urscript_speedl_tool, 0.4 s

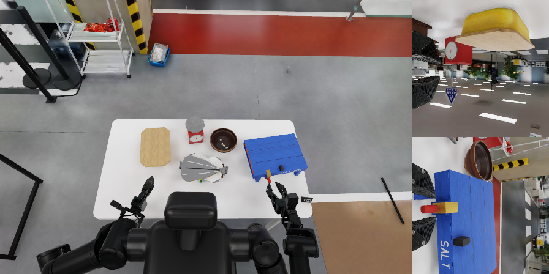R 374 1220 415, -13 43 89, 99 1 13, 31. L -249 1230 444, 38 0 93, 0 -100 0, 20. Camera 1374, 2 87 49, 100 -2 0

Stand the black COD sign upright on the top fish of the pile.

speedl(in_tool([0.000, 0.003, -0.003, -0.01, 0.00, 0.00]), a=5) # right
rq_move(168) # right
speedl(in_tool([0.000, 0.000, 0.000, 0.00, 0.00, 0.00]), a=5) # left
rq_move(199) # left
